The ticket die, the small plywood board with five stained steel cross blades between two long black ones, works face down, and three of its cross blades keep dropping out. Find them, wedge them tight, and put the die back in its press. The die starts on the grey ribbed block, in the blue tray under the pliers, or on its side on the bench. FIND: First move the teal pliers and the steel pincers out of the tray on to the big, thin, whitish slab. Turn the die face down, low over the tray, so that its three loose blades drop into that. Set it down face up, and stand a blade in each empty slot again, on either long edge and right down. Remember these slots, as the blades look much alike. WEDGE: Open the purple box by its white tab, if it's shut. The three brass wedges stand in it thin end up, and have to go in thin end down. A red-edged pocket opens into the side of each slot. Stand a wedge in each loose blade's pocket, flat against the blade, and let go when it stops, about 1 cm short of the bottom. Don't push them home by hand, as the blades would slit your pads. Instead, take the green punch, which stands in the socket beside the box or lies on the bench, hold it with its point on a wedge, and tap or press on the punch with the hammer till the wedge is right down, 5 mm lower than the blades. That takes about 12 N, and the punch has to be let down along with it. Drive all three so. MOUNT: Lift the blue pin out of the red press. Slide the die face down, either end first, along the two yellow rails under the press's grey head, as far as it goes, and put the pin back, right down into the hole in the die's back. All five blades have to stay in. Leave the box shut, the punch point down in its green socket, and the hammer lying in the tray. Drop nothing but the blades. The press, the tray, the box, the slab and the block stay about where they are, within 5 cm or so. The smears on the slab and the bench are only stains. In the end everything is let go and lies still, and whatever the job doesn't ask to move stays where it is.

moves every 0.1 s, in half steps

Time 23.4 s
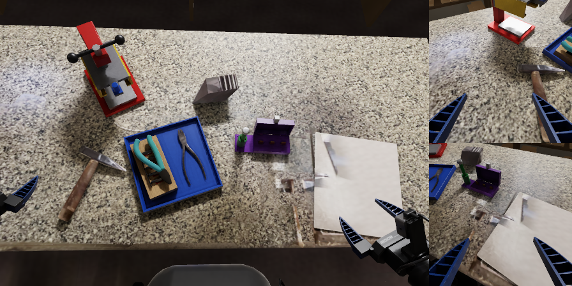C570 R598679270469560573592499540102e598641159 L391681296530559575593499464102e384674191

R481508509496494506462
R461514519493488513462
R430524535489478521475
R411532545486470527493
R400538552484466531500
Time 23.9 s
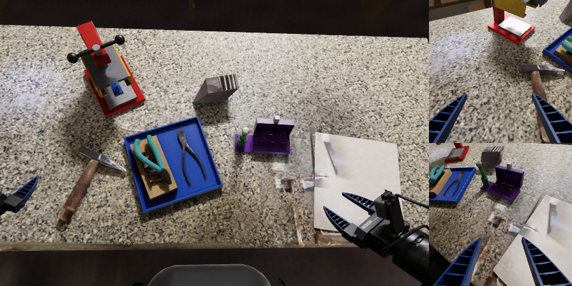C570 R583684278447559561582518554065e608640171 L391681296530559575593499464102e384674191

R398538554484466533500
R396538554484466531500
R396538552484468527500
R393534550484472521500
R391530548483474515500
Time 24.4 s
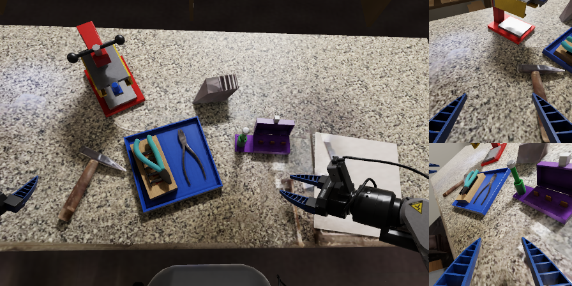C570 R556693290420549535558545568065e619641202 L391681296530559575593499464102e384674191

R387522544484478507500
R385516545488482499500
R379506539491484491500
R374498535493488484500
R372490527494492476500
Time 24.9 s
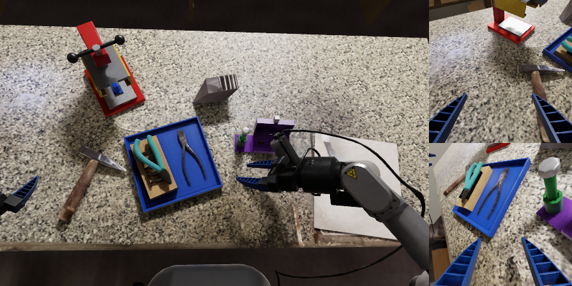C570 R528699300422559520555550567065e614645231 L391681296530559575593499464102e384674191

R371486523496496470500
R371478519497498462500
R371476514497498456500
R369474514501498454500
R369474514500500452500
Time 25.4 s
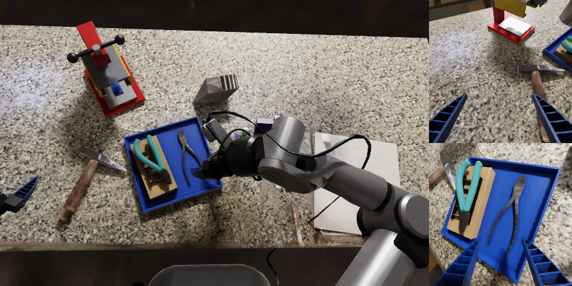C570 R498696304450585517573530562065e591641263 L391681296530559575593499464102e384674191

R373476513498502452500
R375476515498502452500
R399480513499504460500e312420536
R419484510500504468500e346424505
R449488516502504476500
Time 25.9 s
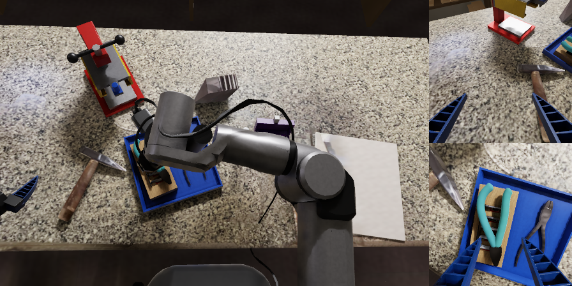C570 R473693307483597516581505559065e547627277 L391681296530559575593499464102e384674191

R459492509501502482500
R478496506499502490500
R490498501e483482493
Re502486498
R502496506
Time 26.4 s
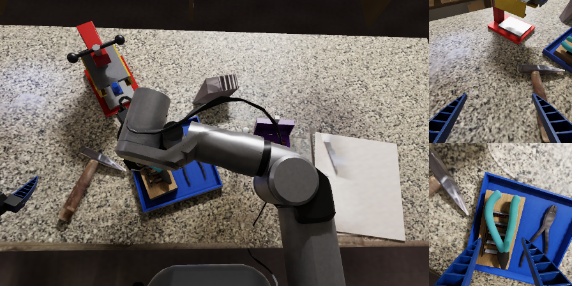C570 R469692307489598515581500558065e536624276 L391681296530559575593499464102e384674191

R502498504
R502498502
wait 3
R502512502
R504526500502498502500
R502538500
R502540500e500494500
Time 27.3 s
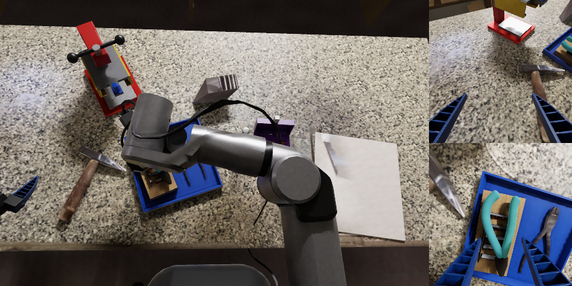C570 R469697308488598516581501559065e538625276 L391681296530559575593499464102e384674191

R500532500e494484496
R505520508
R500508504
hold
hold
hold
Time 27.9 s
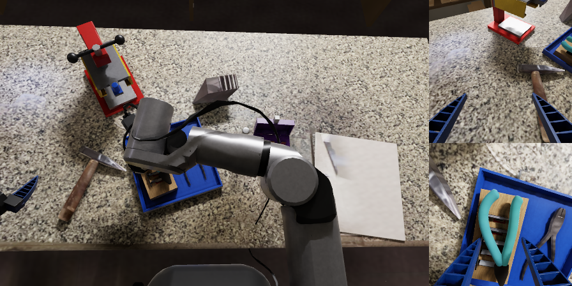C570 R470700308488598516581500559065e538624276 L391681296530559575593499464102e384674191

R498502500500500500460
R500502500500500500460
R500500500500500500460
R500500500500500500460
R500500500500500500460
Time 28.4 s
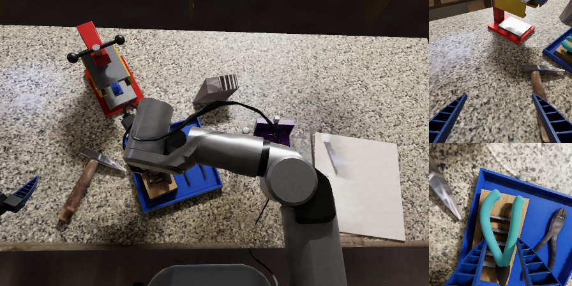C570 R470701308488598516581500559046e538624276 L391681296530559575593499464102e384674191

R500500500500500500460
R500480500
R500460500
R528452500
R558456498e560452498
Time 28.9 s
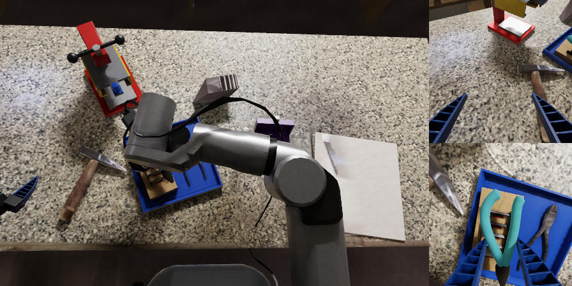C570 R473694307488598516581501559046e542620275 L391681296530559575593499464102e384674191

R596478493502504500490e594454495
R614492494504504500490
R626504489502502498490
R623506487502502500490
R623506485502504500490
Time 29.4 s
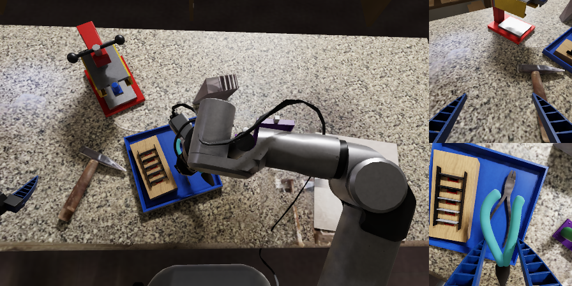C570 R498693305489598518582499557046e566614273 L391681296530559575593499464102e384674191

R623504485
R621506487502504500490
R623506487
R623506485
R623504487500506500490
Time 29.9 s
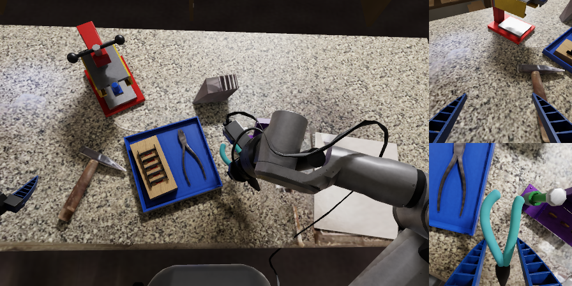C570 R529694302489597520583498556046e592614260 L391681296530559575593499464102e384674191

R621506487500506502490
R621506485500506502490
R623506485498506500490
R623506487498506500490
R624506489500508500490
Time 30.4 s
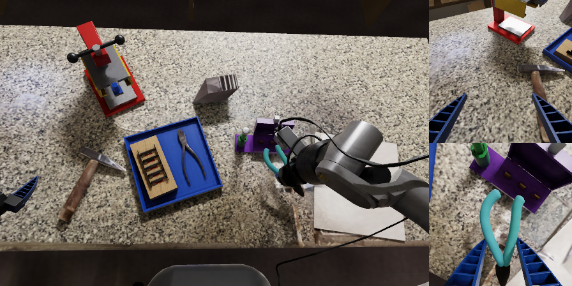C570 R562696298490598519584498554046e609614238 L391681296530559575593499464102e384674191

R626506489500508500490
R624506489498508500490
R626506489498508500490
R624506489498508500490
R626506489498508500490
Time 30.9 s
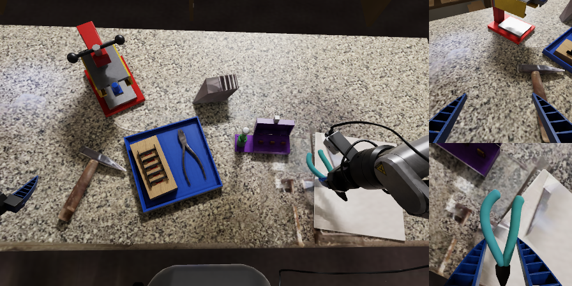C570 R593697296490598518586499551046e615613223 L391681296530559575593499464102e384674191

R626506489498508500490
R626506489498510500490
R612514490498508500490
R597524489498506500490
R558542494
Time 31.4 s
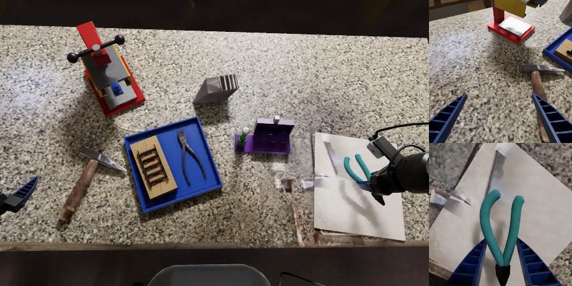C570 R619701293491598518588500548046e615614220 L391681296530559575593499464102e384674191

R524556496
R502548498
R502534496
R500516500
R500506498
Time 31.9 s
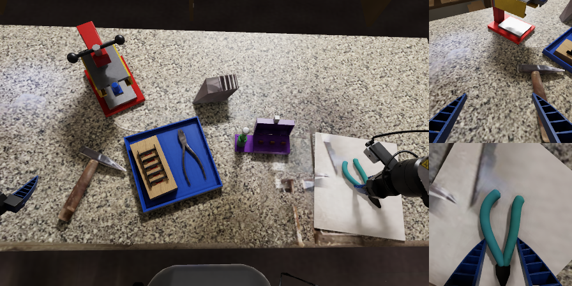C570 R621710293491598517588500547046e616616222 L391681296530559575593499464102e384674191

hold
hold
R498500500502502500514
R498500500502502500513
R502500500500500500511
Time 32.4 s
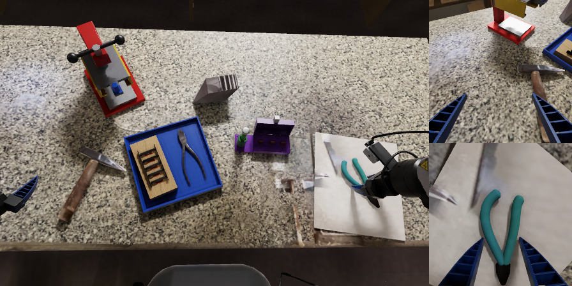C570 R621710293491598518588500547057e616616222 L391681296530559575593499464102e384674191

hold
hold
hold
hold
R500478496
R500456496
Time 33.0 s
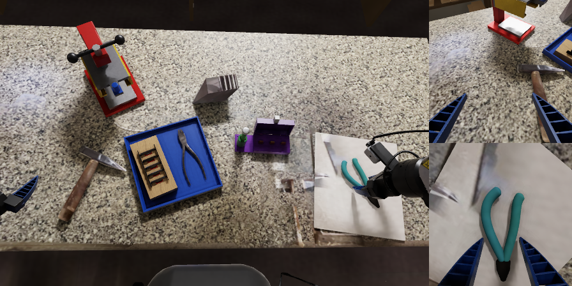C570 R621707292491598517588500547057e616615222 L391681296530559575593499464102e384674191

R465450509500502500500
R427458517500502502500
R391474524500500504500
R382488527498502504500
R374496527498500504500
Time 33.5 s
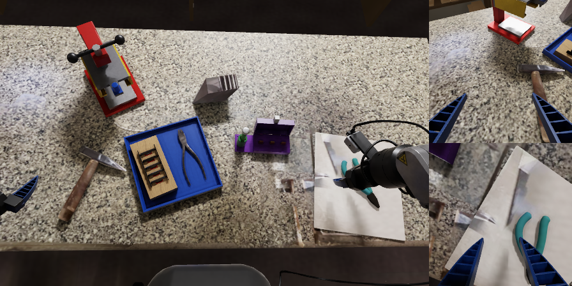C570 R600701296489598516591503542057e614614225 L391681296530559575593499464102e384674191

R376494527498500504500
R376494525498500504500
R376494525498500502500
R376496525e479526568
R376496525498498502500e471530574
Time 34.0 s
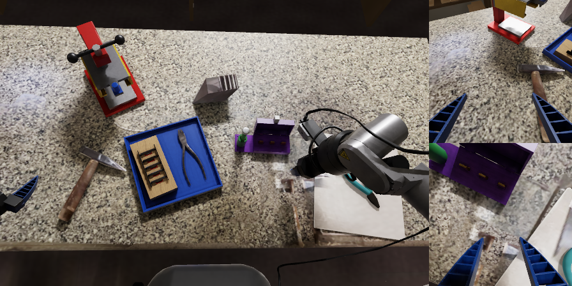C570 R569700303488598514592506539057e609617240 L391681296530559575593499464102e384674191

R373500521498502502500
R377500521498502500500
R373494523500498500500
R378496525500500498500
R378496525502502496500
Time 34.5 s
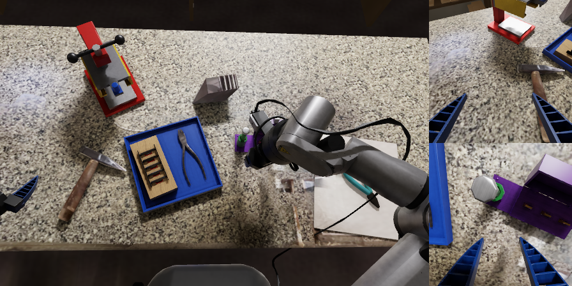C570 R539701308488599512593506536057e595621259 L391681296530559575593499464102e384674191

R377496523
R377496521500500496500
R379498523500502494500
R381498523502502494500
R383498523502502494500
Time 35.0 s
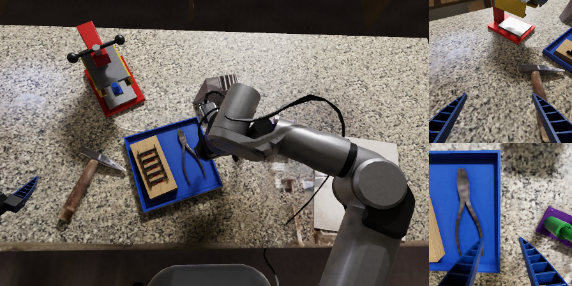C570 R509701313493599512594503534057e570622274 L391681296530559575593499464102e384674191

R403498519e391484520
R419496516502502496500e406480509
R447494518504502496500
R459496509
R482498505
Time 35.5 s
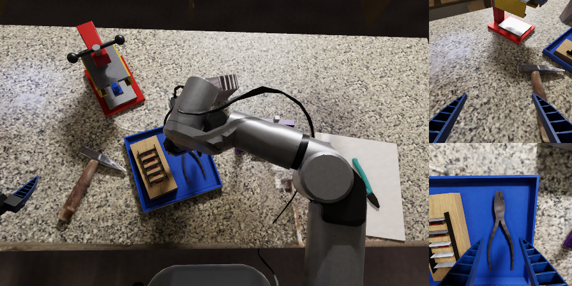C570 R493701316495599513595500532057e551621277 L391681296530559575593499464102e384674191

R494498502e488488497
Re494486496
R500496506
R500496504
hold
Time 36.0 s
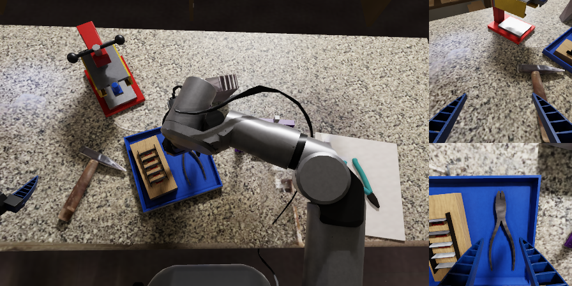C570 R493701316496599512595500532057e550620276 L391681296530559575593499464102e384674191

hold
R500512500500500500493
R500526500500498500493
R502538500500498500495
R500540498
R500532498e490498499
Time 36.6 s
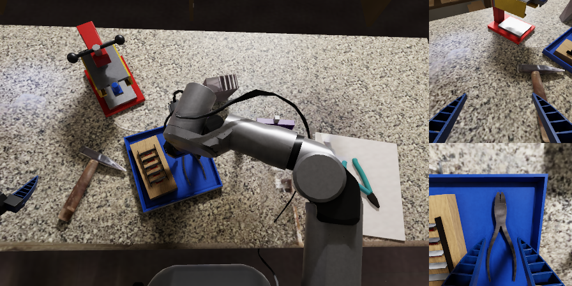C570 R492707316495599512594501533051e550622277 L391681296530559575593499464102e384674191

R500524498e488492499
R502510504
hold
hold
hold
hold
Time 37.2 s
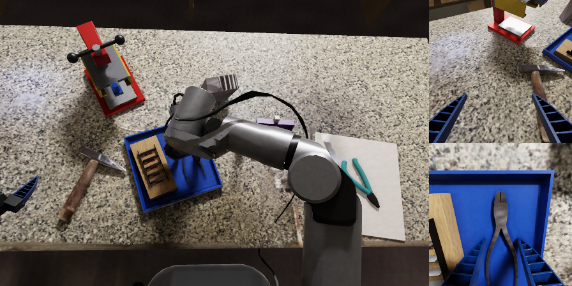C570 R493710316495599512594500533051e549621277 L391681296530559575593499464102e384674191

R500498502500500500460
R500500502500500500460
R500500500500500500463
R500500500500500500468
R500500500500500500468
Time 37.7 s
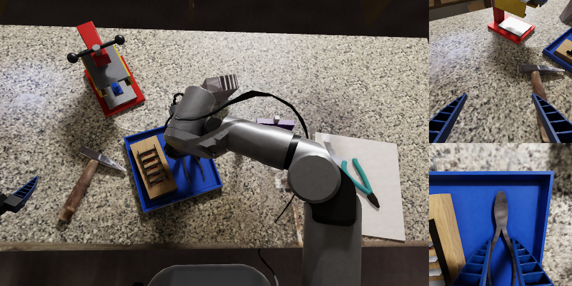C570 R492709316495599512594500533033e549621276 L391681296530559575593499464102e384674191

R500500500500500500468
R500478500
R500456500
R529446492500500504490
R561452481498500506490
R596470467495500508490
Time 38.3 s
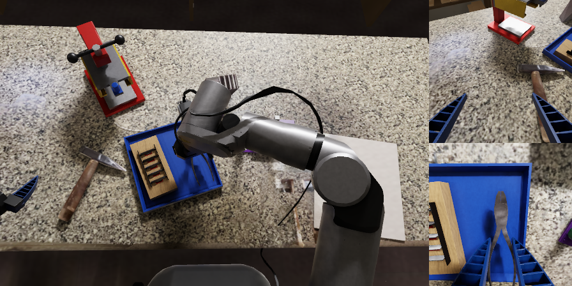C570 R501701313493599510594503534033e560616274 L391681296530559575593499464102e384674191

R609482458493498511490
R621492455491500511490
R619492455491502513490
R619492461495504510490
R620494465496508506490
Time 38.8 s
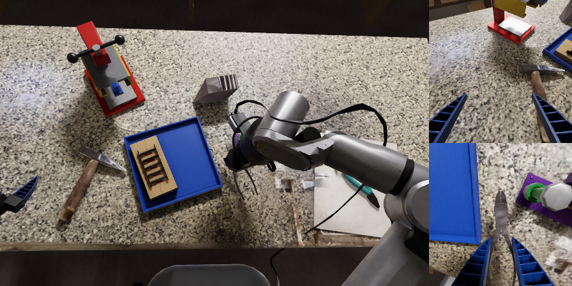C570 R530699302485599504593513533033e590614261 L391681296530559575593499464102e384674191

R620494467496510504490
R624496469498514502490
R628500475500520496490
R629502477502522494490
R629502482503524492490
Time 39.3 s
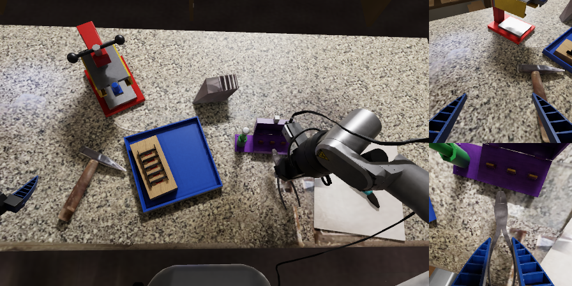C570 R561698296487599506597512520033e607613242 L391681296530559575593499464102e384674191

R629502484505526490490
R629502484505526488490
R629504484505528488490
R617512487503526490490
R605518488503524492490
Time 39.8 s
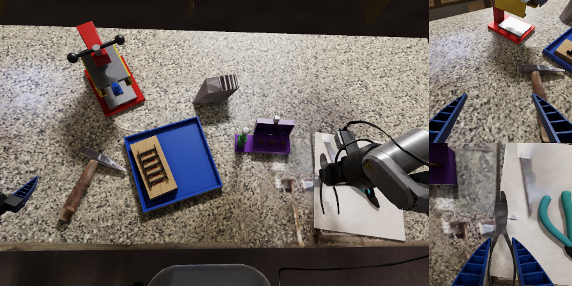C570 R592700293499599512600502498033e613613228 L391681296530559575593499464102e384674191

R564538493504516494490
R530554496502508498490
R506550496
R504538496
R502518500
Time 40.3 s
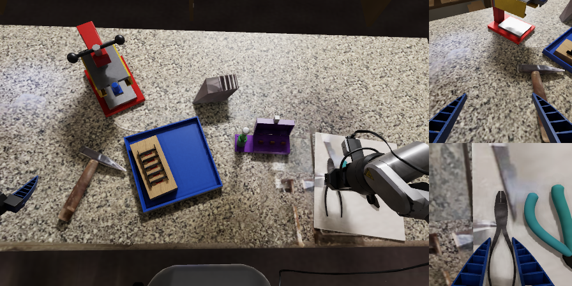C570 R598710292501599513600500493033e614615226 L391681296530559575593499464102e384674191

R502506500
hold
hold
R502500500500500500514
R502500500500500500512
R500500500500500500510
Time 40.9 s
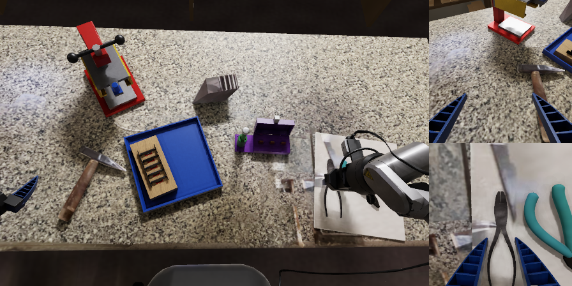C570 R598710292501599513600500493043e614615226 L391681296530559575593499464102e384674191

hold
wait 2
R500476498
R500454496
R460444501498486500500
R420450500496474502500
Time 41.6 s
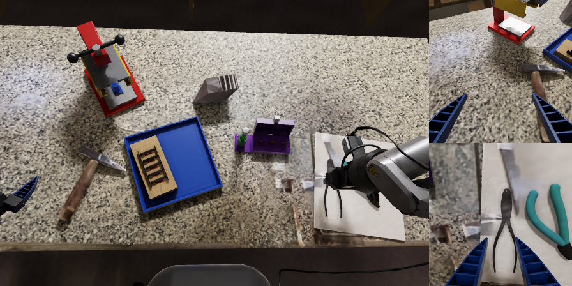C570 R593703291500599511600500498043e614614227 L391681296530559575593499464102e384674191

R386462502492464507500
R378474503490460507500
R372480503492460507500
R372480501492460505500
R374482499492464505500e460512579
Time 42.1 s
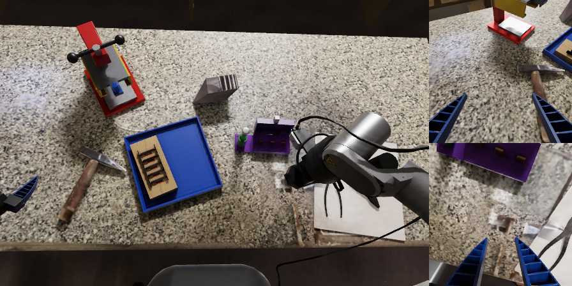C570 R562697292492600502595507531043e606613242 L391681296530559575593499464102e384674191

R372484501494468504500e452514582
R372492499494476502500
R374496499494480500500
R372496501498486498500
R374498501500490498500
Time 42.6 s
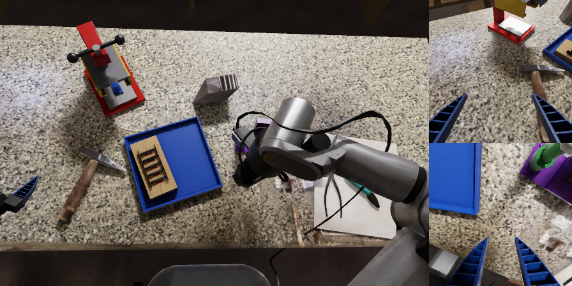C570 R530695292491600496588510546043e589614262 L391681296530559575593499464102e384674191

R374502501502494496500
R374506503502500494500
R372510501504502494500
R374512503504506494500e370484532
R376512501504506494500e365484518
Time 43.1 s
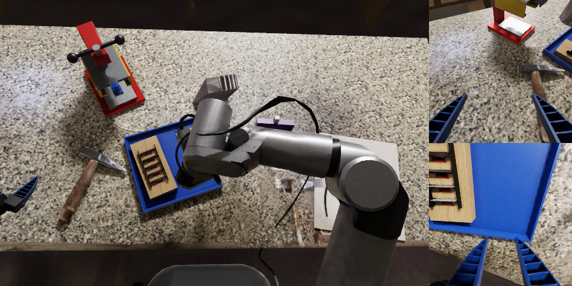C570 R498698292495600498590505544043e561614273 L391681296530559575593499464102e384674191

R380510507505506492500
R398508503504506494500
R418506502504506494500
R442504502502504496500
R456504501
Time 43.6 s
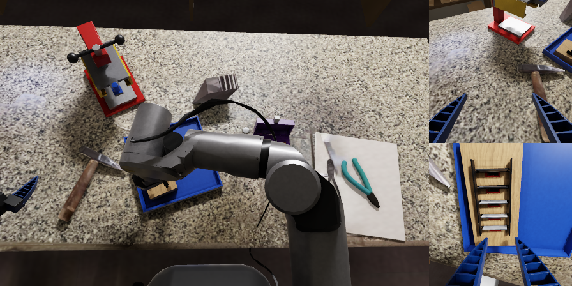C570 R476700292499600500592501540043e536615274 L391681296530559575593499464102e384674191

R480500501e471492490
R494498500e487486493
R502498506
hold
hold
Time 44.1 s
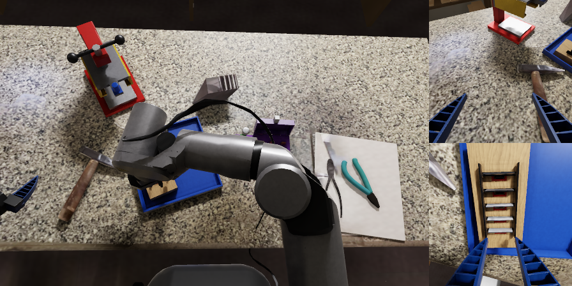C570 R474700292500600500592500540043e533614273 L391681296530559575593499464102e384674191

hold
R500500500502500498540
R500500500502500500540
R502500502500500500535
R504498502500500500516
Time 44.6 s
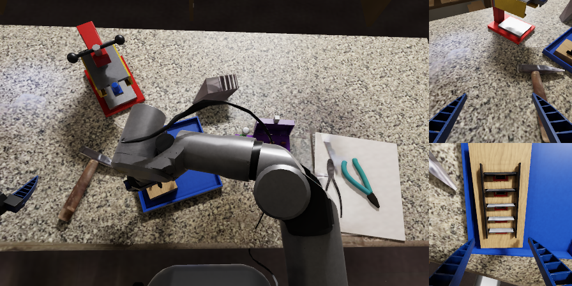C570 R474700292500600501592500540088e533614272 L391681296530559575593499464102e384674191

R502500502500502500506
hold
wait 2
R502502500
R502506500
R502508500
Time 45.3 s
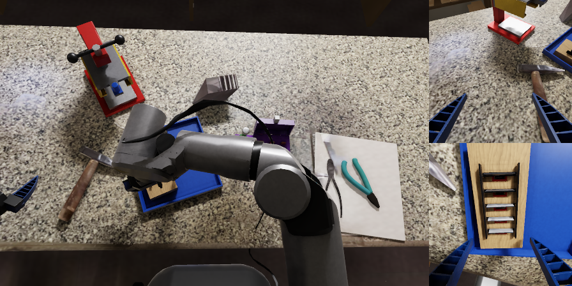C570 R474700292500600501592500539091e533614272 L391681296530559575593499464102e384674191

R502508502
R502508500
R500508500e494494496
R500510498e494492496
R502506502
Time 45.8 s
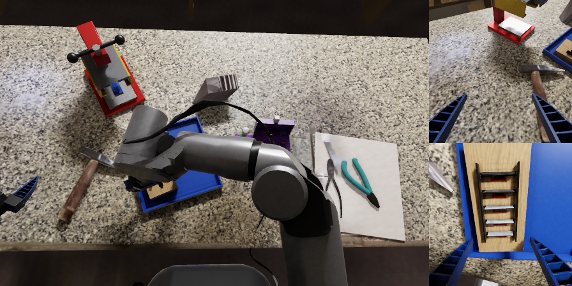C570 R474702293499600500592500539091e533614272 L391681296530559575593499464102e384674191

R500506500
R500506498
R500506498
R500508500
R500510500
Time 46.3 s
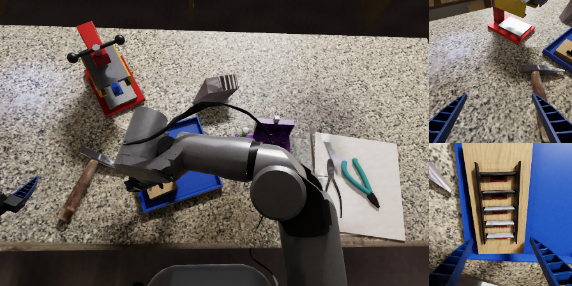C570 R474703293500600501592500539091e532614272 L391681296530559575593499464102e384674191

R500510498
R502508498
R502508498
R502508500
R500510500
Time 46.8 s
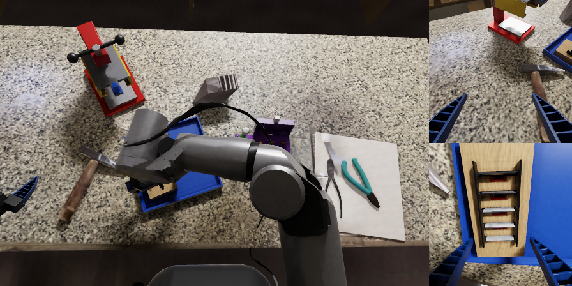C570 R474705293500600501592500539091e532615273 L391681296530559575593499464102e384674191

R500510498
R500510498
R500508500
R502508498
R500506500
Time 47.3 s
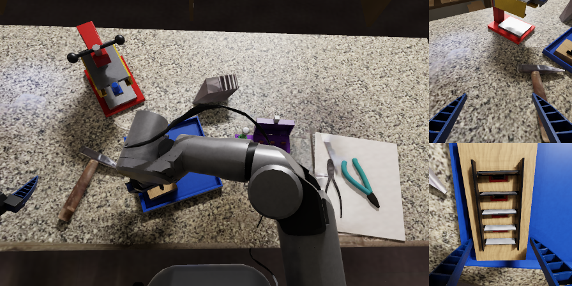C570 R474707293500600501592500539091e532616273 L391681296530559575593499464102e384674191

R500508500
R500508500
R502508500
R502508500
R500510498
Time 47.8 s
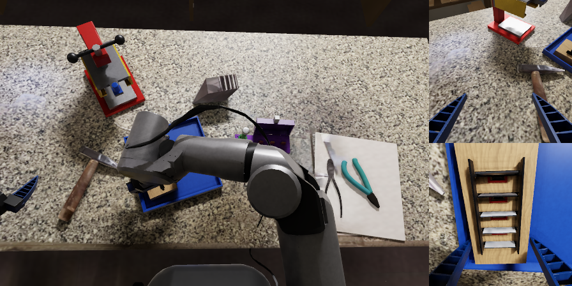C570 R474708293499600501592500539091e532616273 L391681296530559575593499464102e384674191

R500508498
R500504498
hold
hold
hold
R502502500500498500460
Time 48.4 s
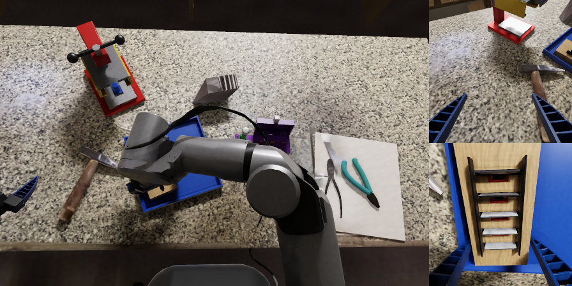C570 R474709293500600501592500539085e532617273 L391681296530559575593499464102e384674191

R502502500500498500460
R500500498500500500460
R500500498500500500460
R500500500500500500460
R500480500 L519498507502510502500
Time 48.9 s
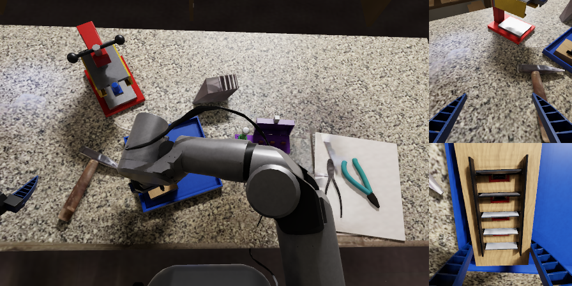C570 R474709293500600501592500539080e532617273 L391681296530559575593499464102e384674191

R500462500 L539496511504518506500
R509450517508482501490 L570494521507532510500e477466514
R517450535516466503490 L594492527507544514500e468454524
R527462546520454503490 L606496528505550516500
R530472552522444504490 L611492532509552513500
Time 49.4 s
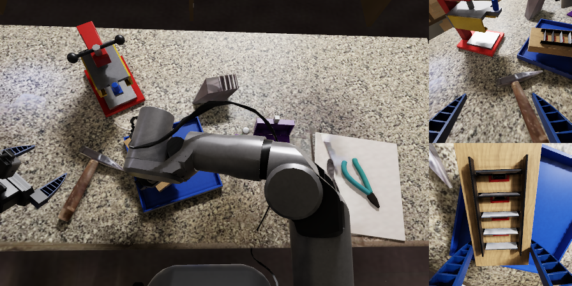C570 R479700299497599511577495563080e539611273 L412679302548559565574512434102e378667199

R534478554524442504490 L611490534509554513500
R536478554524442504490e579508510 L611490534509554515500e476450586
R536480552522442504490e585520510 L611488534511552515500e483442594
R534482548521444507490 L611490532509552515500
R532482548523444506490 L609490532509552515500
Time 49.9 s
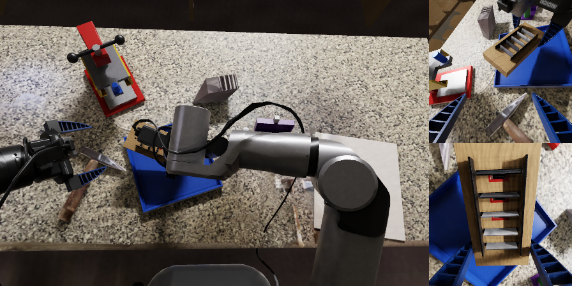C570 R487695313483595527534479592080e557612274 L440677311566562542533526409102e375657222

R534482550522446504490 L605488532509550515500
R529484542518456505490e568522493 L588488526507542512500
R525486536514466505490e558524494 L576488523507534510500
R514490521508476503490 L551492516504522506500
R509492515506486504490 L535494511504516504500e515480535
